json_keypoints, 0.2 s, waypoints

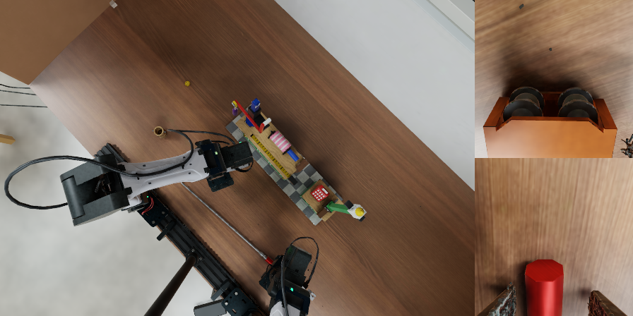R 150 -196 16, -2 -1 -100, -100 -9 2, 39. L 228 145 37, -2 1 -100, -39 -92 0, 83. Camera 236 56 911, 7 8 -99, 72 -69 -1
{"right": {"points": [151.8, -194.9, 135.8, 178.8, -193.6, 15.2, 120.2, -198.9, 16.4]}, "left": {"points": [230.3, 143.9, 156.6, 207.8, 97.8, 36.6, 247.6, 192.6, 36.7]}}

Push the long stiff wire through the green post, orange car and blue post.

{"right": {"points": [154.4, -195.8, 134.5, 183.7, -194.5, 14.4, 124.0, -200.0, 14.7]}, "left": {"points": [221.6, 146.8, 147.0, 196.9, 100.8, 27.1, 237.2, 196.8, 27.2]}}
